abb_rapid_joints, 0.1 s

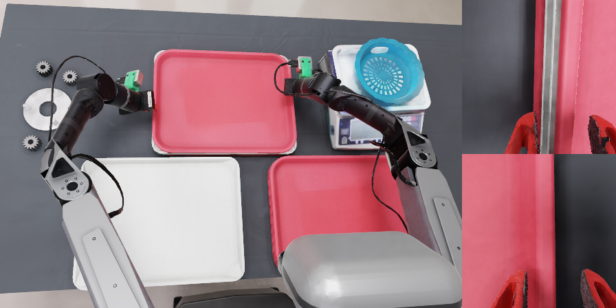R joints 24 167 -122 -37 -61 59, 660 -151 60, 47 -2 -88, -4 -100 0, 24. L joints -24 151 -136 -23 58 -5, 596 297 59, 16 -46 -87, -2 -89 46, 24. Camera 183 206 1010, 27 -14 -95, -7 -99 13
T_ROB_R: MoveAbsJ [24.2,167.3,-121.8,-36.8,-61.1,58.7], vmax, fine, tool0;
T_ROB_R: g_MoveTo 23.8;
T_ROB_L: MoveAbsJ [-24.4,150.5,-135.7,-23.5,57.8,-4.5], vmax, fine, tool0;
T_ROB_L: g_MoveTo 24.2;

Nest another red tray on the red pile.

T_ROB_R: MoveAbsJ [24.0,167.9,-122.6,-36.9,-60.8,58.6], vmax, fine, tool0;
T_ROB_R: g_MoveTo 24.8;
T_ROB_L: MoveAbsJ [-24.1,151.4,-137.0,-24.0,58.1,-3.6], vmax, fine, tool0;
T_ROB_L: g_MoveTo 24.7;
